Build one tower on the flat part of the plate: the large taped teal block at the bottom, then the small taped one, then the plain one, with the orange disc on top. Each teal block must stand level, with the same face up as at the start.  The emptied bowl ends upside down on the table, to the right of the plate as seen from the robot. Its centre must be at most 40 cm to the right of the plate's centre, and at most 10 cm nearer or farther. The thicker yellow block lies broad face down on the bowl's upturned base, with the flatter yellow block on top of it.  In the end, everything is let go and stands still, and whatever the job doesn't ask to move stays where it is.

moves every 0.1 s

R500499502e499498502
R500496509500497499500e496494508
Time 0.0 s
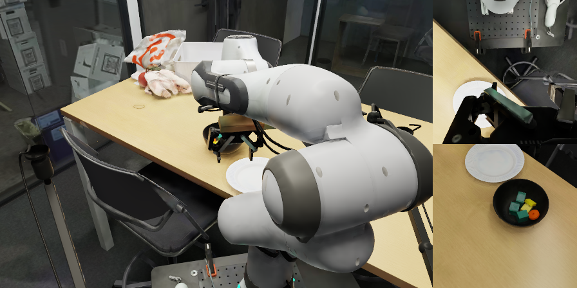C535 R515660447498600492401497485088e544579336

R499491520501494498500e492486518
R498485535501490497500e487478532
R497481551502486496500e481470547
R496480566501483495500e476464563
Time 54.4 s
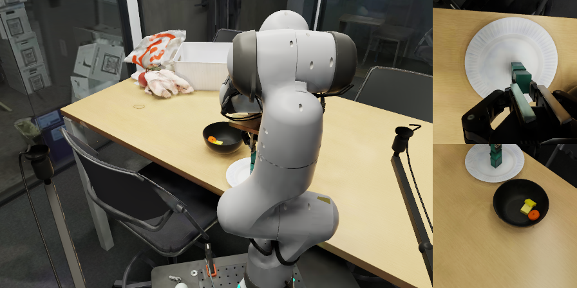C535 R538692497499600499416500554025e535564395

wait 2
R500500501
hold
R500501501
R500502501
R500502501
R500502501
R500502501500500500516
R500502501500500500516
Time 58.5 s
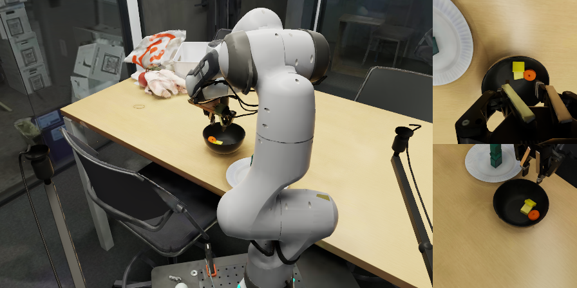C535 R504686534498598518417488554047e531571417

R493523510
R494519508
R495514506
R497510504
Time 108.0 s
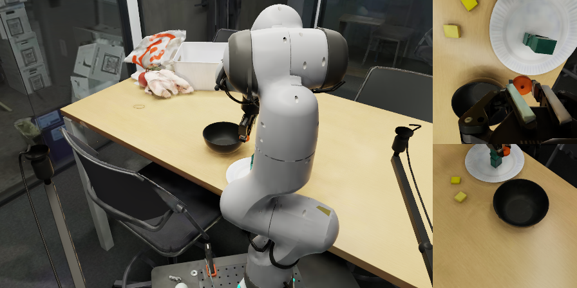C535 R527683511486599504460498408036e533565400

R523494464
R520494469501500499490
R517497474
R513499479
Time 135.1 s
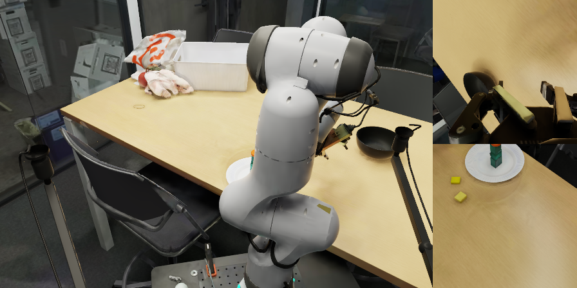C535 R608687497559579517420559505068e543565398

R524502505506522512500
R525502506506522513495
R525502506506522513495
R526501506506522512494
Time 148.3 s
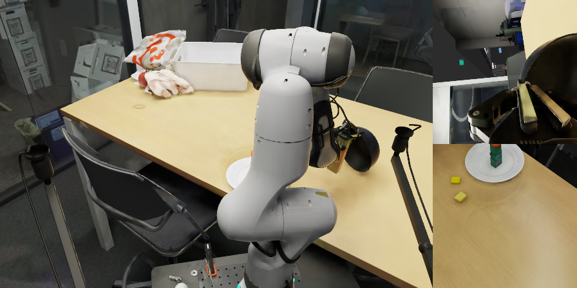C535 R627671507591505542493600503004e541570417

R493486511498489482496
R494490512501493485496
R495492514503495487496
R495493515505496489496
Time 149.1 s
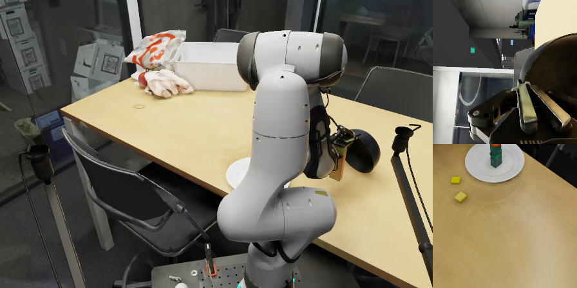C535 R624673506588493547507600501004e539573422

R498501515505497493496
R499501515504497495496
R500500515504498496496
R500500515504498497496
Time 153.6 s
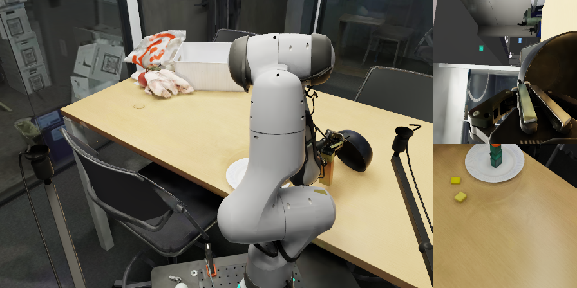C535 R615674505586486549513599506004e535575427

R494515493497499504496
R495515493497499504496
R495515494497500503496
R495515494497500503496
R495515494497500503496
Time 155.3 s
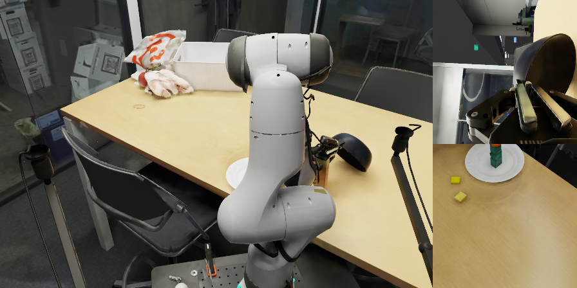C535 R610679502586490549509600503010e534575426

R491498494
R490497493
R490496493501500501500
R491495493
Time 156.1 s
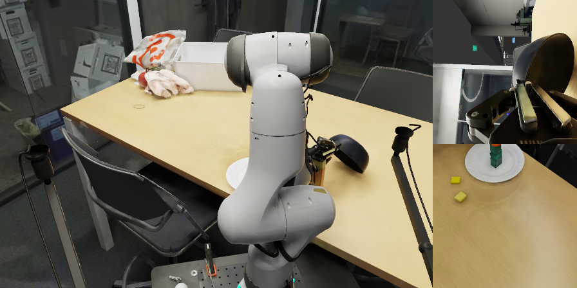C535 R607679500587492549508600503010e534574424

R498496499
R498496499
R499496499
R499496500
R500497501
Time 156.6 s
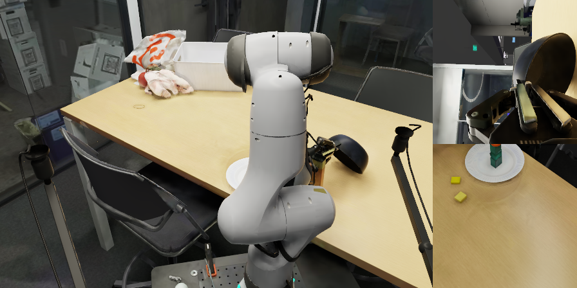C535 R607679499587492549508600503009e534574424

R500498501
hold
hold
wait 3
R498504499499500502505
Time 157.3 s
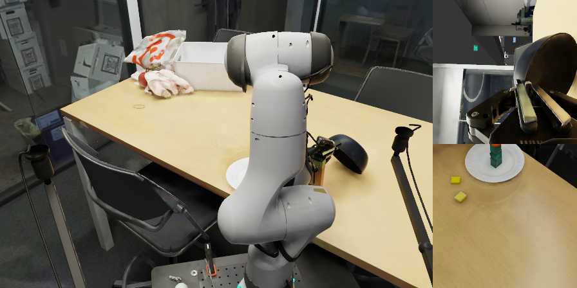C535 R607678499587491549508600504010e534574424

R495508498498500503505
R491513495495500507512
R489518493493500510508
R486521491491500515526
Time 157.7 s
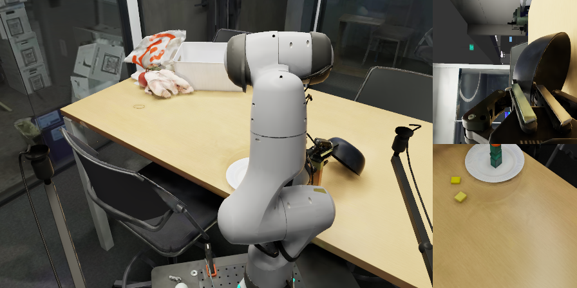C535 R604682498587497550504600501024e534573422

R486522490490501517520
R487523490488501520540
R490524492487501521534
R495525493487500521539
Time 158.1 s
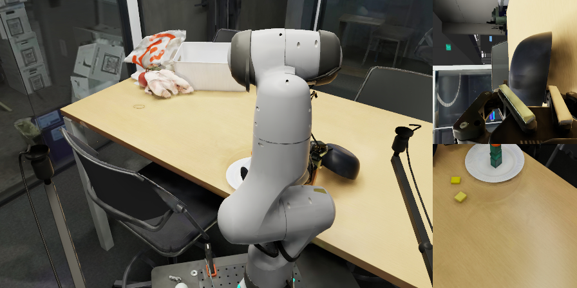C535 R599689497585517550486599490059e536570415

R501525494487501521529
R502525493488501519524
R501524494489501517514
R496522494491500515500
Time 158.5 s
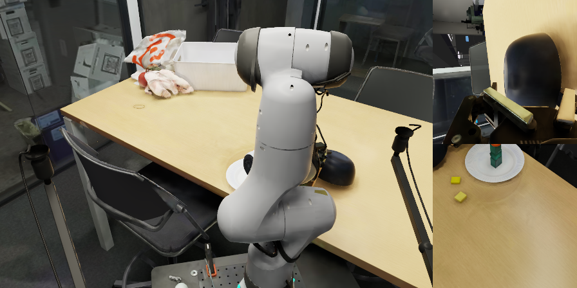C535 R598696494581537547469593480088e538568410

R492519494492500513500
R495513495494501509500
R494509495495501507500
R494506494496501505500
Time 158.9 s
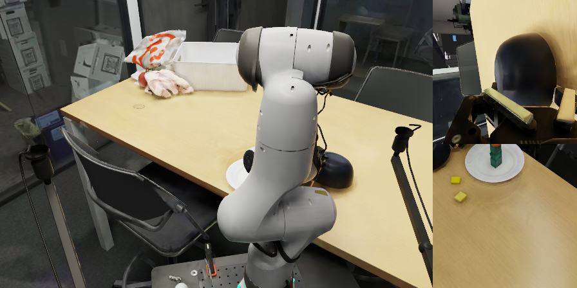C535 R595700493578545545462589476088e539567409

R492505493497501505500
R492503493497500504500
R491502493497500504500
R491502494498500503500
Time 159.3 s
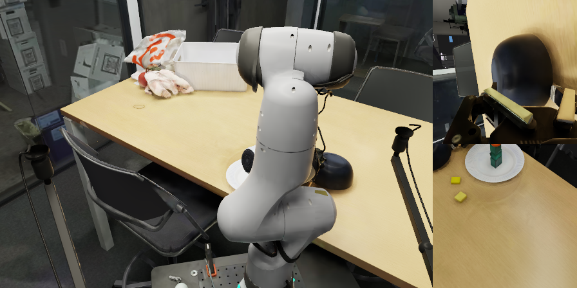C535 R593701491577547543460588475088e539567408

R491501494498500503500
R490501494498500503500
R492501495498500503500
R495500496498500502500
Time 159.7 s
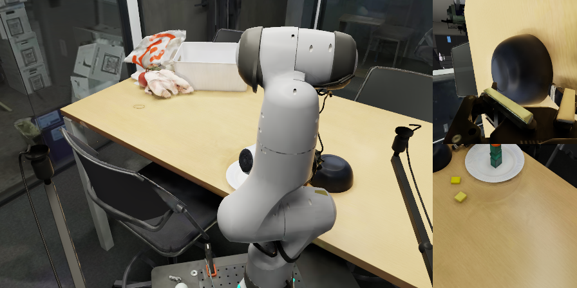C535 R590702490576548543459588475088e539566406

R497500497
R499501498
hold
hold
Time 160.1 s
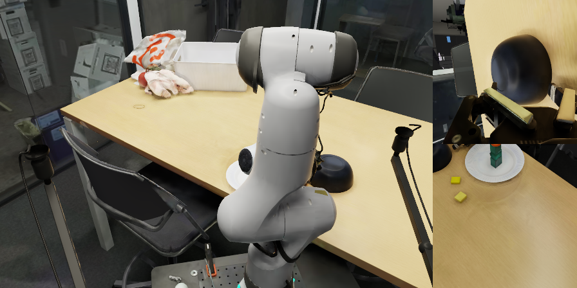C535 R590701489576548543459587474088e539566406

hold
hold
hold
hold
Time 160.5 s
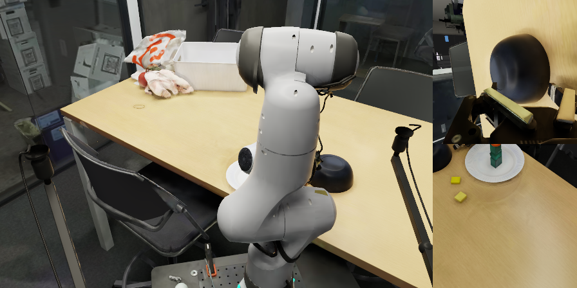C535 R589702489576550543458587474088e539566405

R502500500
R503500499
R503500499
R502500500
hold
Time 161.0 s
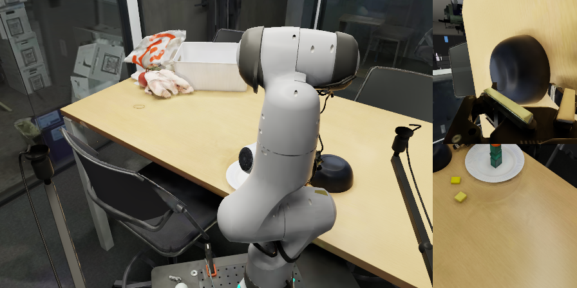C535 R590702489576550542458587474088e539566405

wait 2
R500492500499500503500
R499484500498500505500
R498464501495500510493
R497446503493500513493
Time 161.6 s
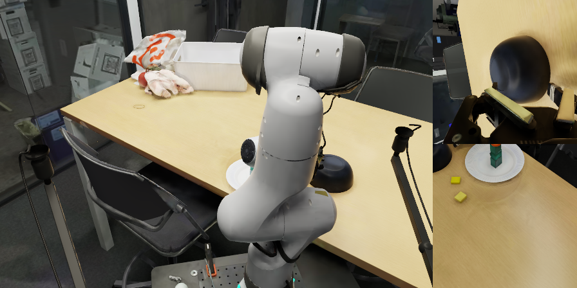C535 R589698489573557539452582470083e541565398

R492447512492501518492
R487454519492502520500
R484474525491503521500
R483492529490503521500
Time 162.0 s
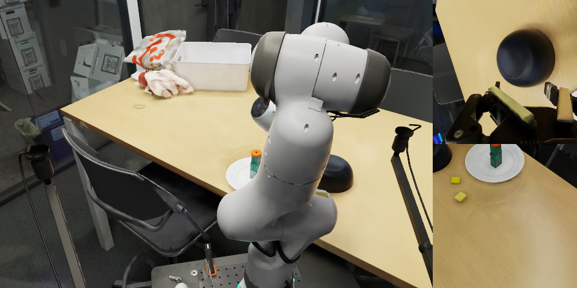C535 R585685494559574532434567466078e543563383

R483506532488504522495
R483513535487505521495
R483517538486505521493
R482519540486505521500
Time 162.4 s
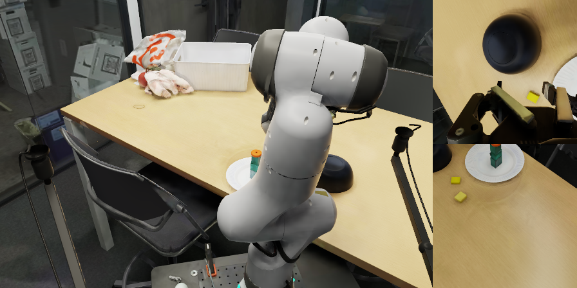C535 R580683502539590522418544464071e543564388

R482521540486505520495
R483522538485505519500
R483522535484499515495
R481522535485493511500
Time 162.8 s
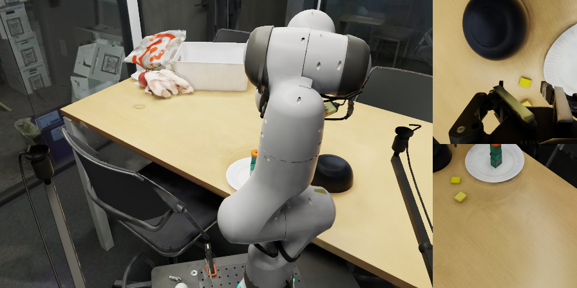C535 R576685512518597513410522463066e541565401

R480523535486485506500
R478524534487479504500
R476525533488476503495
R474525532489475503495
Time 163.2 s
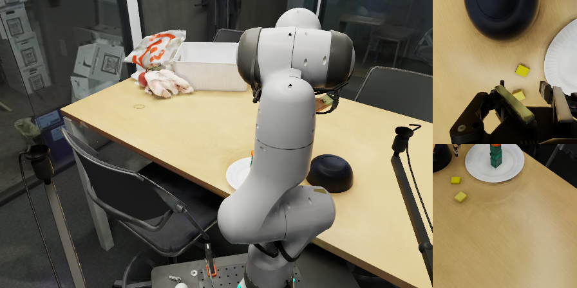C535 R572687523510599511419514444062e539568412

R475526531489474503494
R476526530489474503500
R477528530488474503500
R477528530489474503500
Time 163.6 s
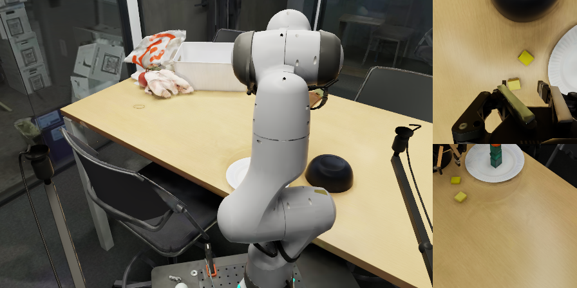C535 R566689532505599508437510423058e537572420

R480527522490482503500
R482531518491486503500
R483533513491489503500
R483533510491490502500
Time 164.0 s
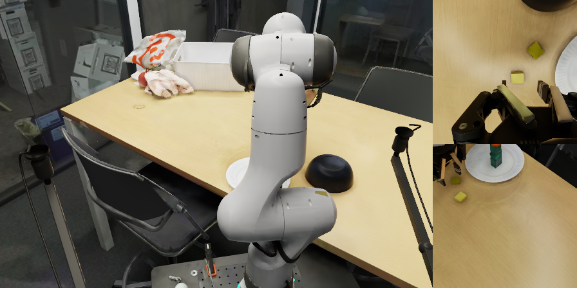C535 R564693538503600506449507414058e537576427

R483533508491492502500
R484529505492495502500
R485528502493497502500
R486527499493499502500
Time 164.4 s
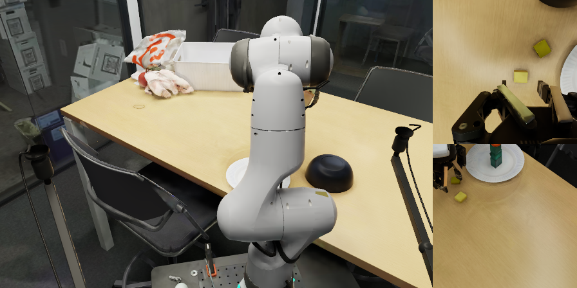C535 R563696540503600505455505411058e536578431

R487528498493500502500
R487529497494500502500
R487530497494500502500
R487528498494500501500
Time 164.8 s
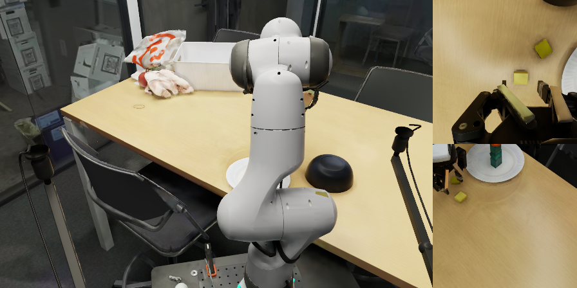C535 R563698540502600504455504411058e536579432

R487525498495500501500
R487523499495500501500
R487521499495500501500
R487520499495501501500
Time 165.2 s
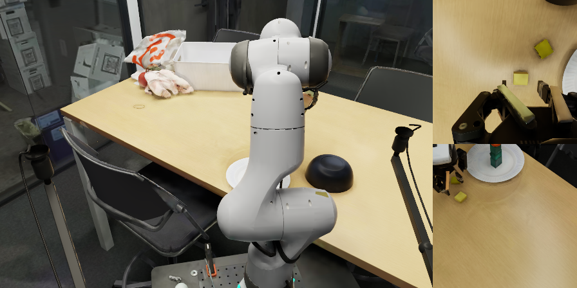C535 R562700540502600503455504411058e536580433

R488520498495501501500
R489519498496501501500
R493513498496501501500
R496506499
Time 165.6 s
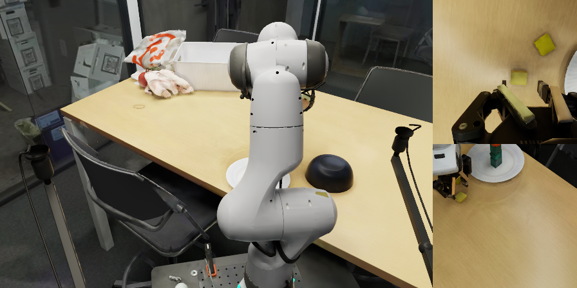C535 R560705540501600500456500410058e536582436

hold
R501496499
R501495498
R500497498
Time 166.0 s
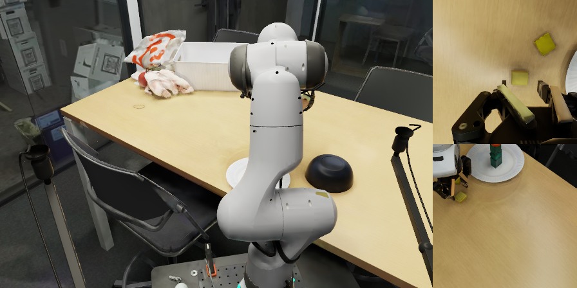C535 R560705541501600499455499411058e536583437

R499498497
R498498497
R498498497
R499498497
R499498497
R499498497
R499499497
R499500497
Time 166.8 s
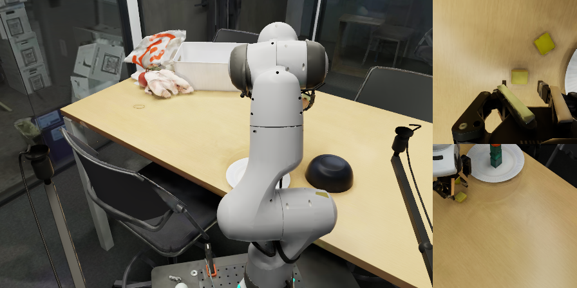C535 R560704541501600499455499411058e536583437

R499501497
R500501497
hold
hold
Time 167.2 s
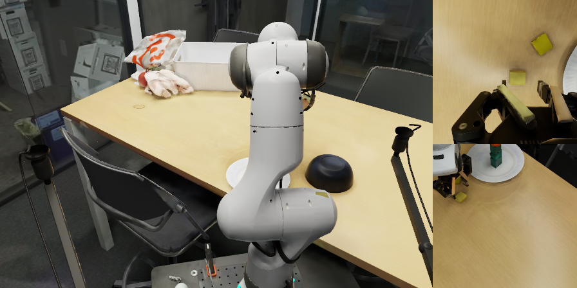C535 R559705540500600498455499411058e536582436

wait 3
R501506502
R502512503
R502512503
R503516505
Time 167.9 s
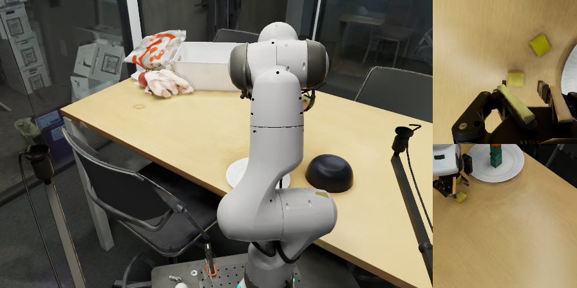C535 R559705538500600498455498411058e536582436

R503517507
R503519508
R503518508
R503517508
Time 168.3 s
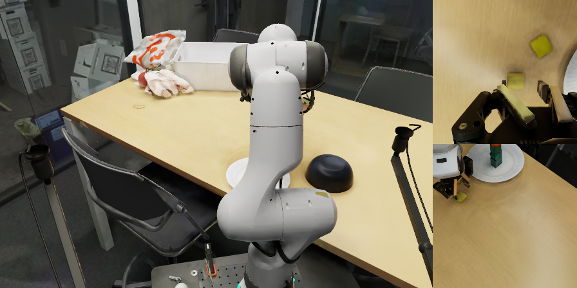C535 R559708538501600497455498411058e536583437

R503517509
R503516509
R503517509
R503514508
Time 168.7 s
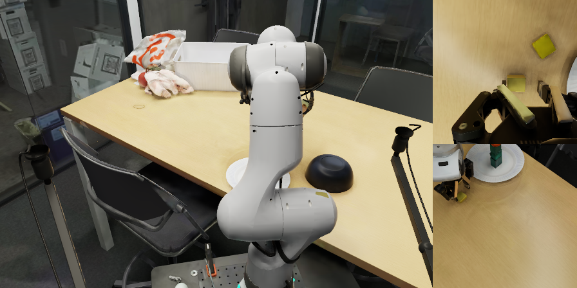C535 R559711538501600497455498411058e536584438

R503512508
R503510508
R503508509
R502508509
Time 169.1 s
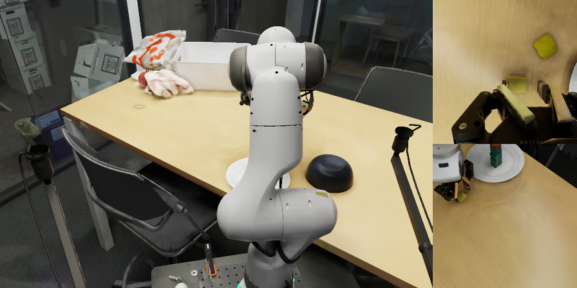C535 R560712539501600498454499411058e536585439

R502507507
R502506506
R502503505
R501500505
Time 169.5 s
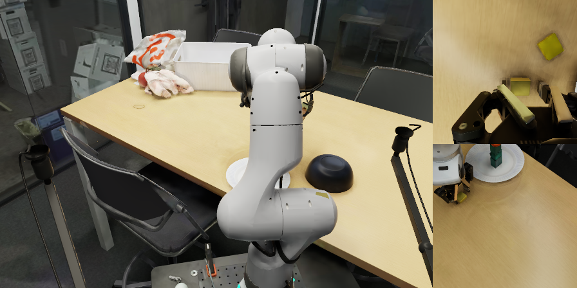C535 R560714539501600499454499411058e536586440

R500498504
R500498502
hold
hold
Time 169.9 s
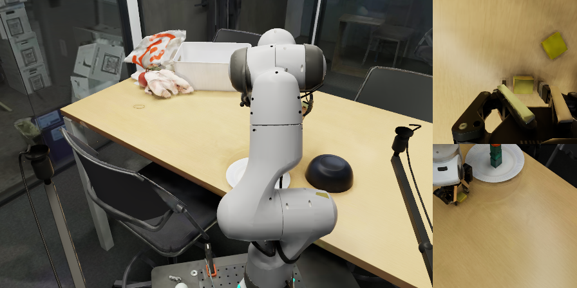C535 R560713541501600499455500411058e536586440

R500500498
R500500498
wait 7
R500499499500500500460
R500499500500500500460
